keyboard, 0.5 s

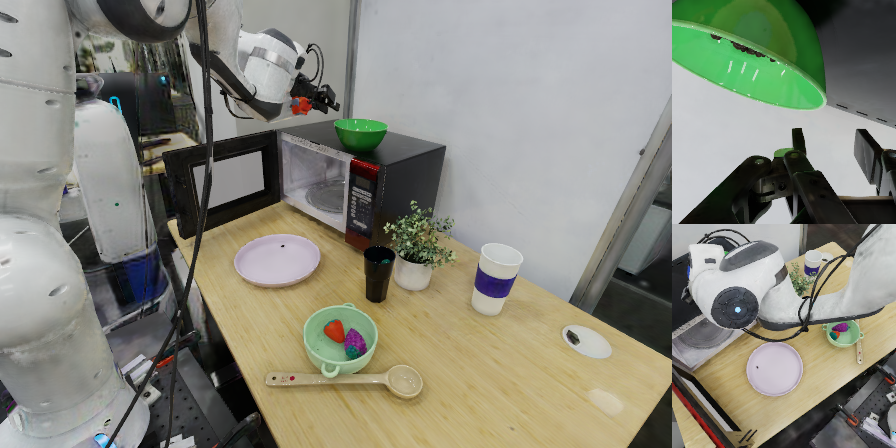R -14 202 1029, 66 51 55, -73 30 61, 40. Camera 598, 1 50 87, 100 -1 0

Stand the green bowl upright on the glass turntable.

> x1
